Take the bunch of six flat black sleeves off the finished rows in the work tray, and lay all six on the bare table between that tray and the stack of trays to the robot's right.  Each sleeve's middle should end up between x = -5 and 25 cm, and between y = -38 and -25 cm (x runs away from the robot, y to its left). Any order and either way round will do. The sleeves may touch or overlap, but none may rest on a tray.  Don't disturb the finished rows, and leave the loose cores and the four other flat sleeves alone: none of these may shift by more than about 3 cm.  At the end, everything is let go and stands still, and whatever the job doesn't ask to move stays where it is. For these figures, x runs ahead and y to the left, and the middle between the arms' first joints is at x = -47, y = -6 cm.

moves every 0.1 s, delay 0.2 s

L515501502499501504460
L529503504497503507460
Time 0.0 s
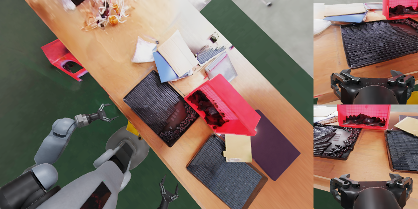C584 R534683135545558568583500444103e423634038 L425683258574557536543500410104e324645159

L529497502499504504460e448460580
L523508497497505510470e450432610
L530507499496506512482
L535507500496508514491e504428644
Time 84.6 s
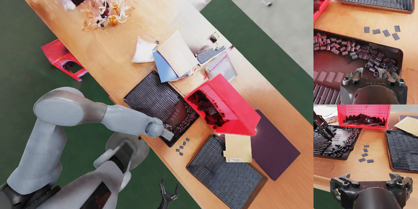C584 R534683135545558568583500444103e423634038 L527690220542587475449500414044e428571260

L482502536e489486501
L483501537502500502500e490485500
L482501539502501502500
L483500538
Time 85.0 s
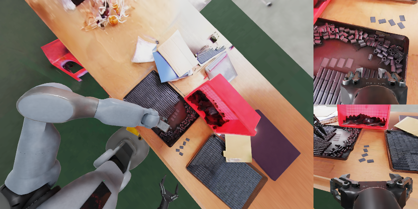C584 R534683135545558568583500444103e423634038 L521690231540588475448500415044e423568262

L483501538501500502500
L483501537
L484500538502500502500
L482501539
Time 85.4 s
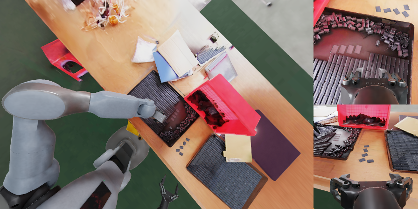C584 R534683135545558568583500444103e423634038 L515690244538589475446499416044e418566263

L483500537502500501500
L482501538502500502500
L483500537
L483500539502500502500
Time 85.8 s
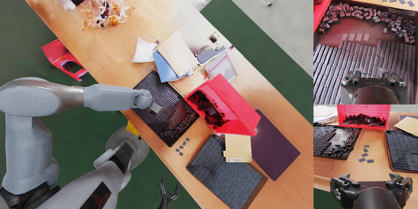C584 R534683135545558568583500444103e423634038 L508690257535591476445499417044e413565265

L481501539
L483501538502500501500
L482504538501500502500
L483506535501500502500
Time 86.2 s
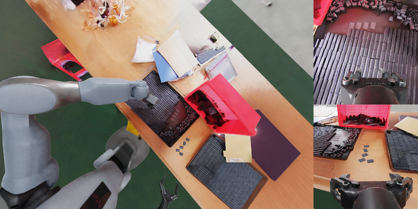C584 R534683135545558568583500444103e423634038 L501690270533592477444500417044e410566266

L488506525e494509504
L490511518e495511505
L495514512
L495515512
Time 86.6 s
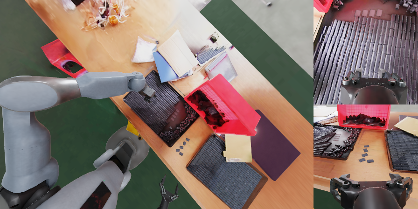C584 R534683135545558568583500444103e423634038 L496693280531592478444499417044e409568267

L495512511
L495510510
L495508509
L495507508501500501500
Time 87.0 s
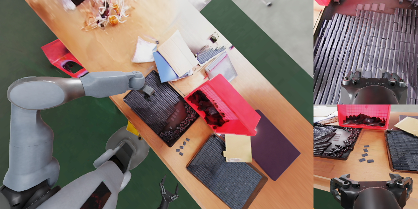C584 R534683135545558568583500444103e423634038 L495698283531592478443499418044e409572268

L495506507
L496506506
L496507505
L495507506
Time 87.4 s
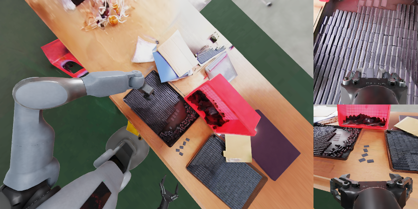C584 R534683135545558568583500444103e423634038 L494700285531592478443500418044e410574268

L496505505
L497503503
L497502502
L497502501
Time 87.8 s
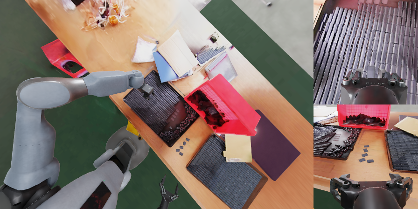C584 R534683135545558568583500444103e423634038 L494701286531593478443500418044e410574268

L497502501
L497502502
L498502501
L498502501
L498502501
L498502501500500501472
L498502501500500501472
L498502501500500500480
L498502500500500500495
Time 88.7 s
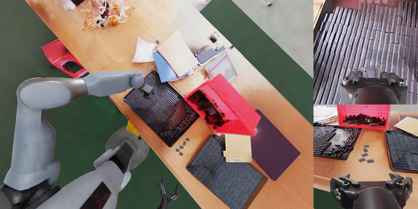C584 R534683135545558568583500444103e423634038 L493701287531593479443500418021e410574268

L498501499
L498501499
L498501499
L498501499
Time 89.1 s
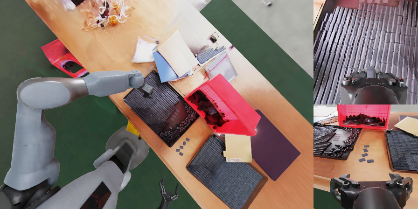C584 R534683135545558568583500444103e423634038 L493701287531593479443500418020e410574268

L498501499
L498501499
L498502499
L498501499
L498501499
L498501499
L498501499
L498499499
L498497499
L503482493
L509467488499500499500
L519468479499500497500
L523479472498499496500
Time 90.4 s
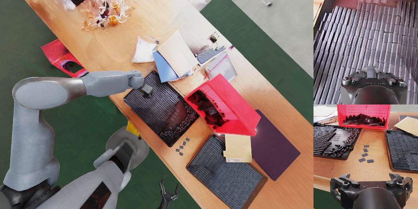C584 R534683135545558568583500444103e423634038 L494696285530593479444499417020e409572268

L525489466497499496500
L526492466498500496500
L526495466498500497500
L526496465498500497500e505506500
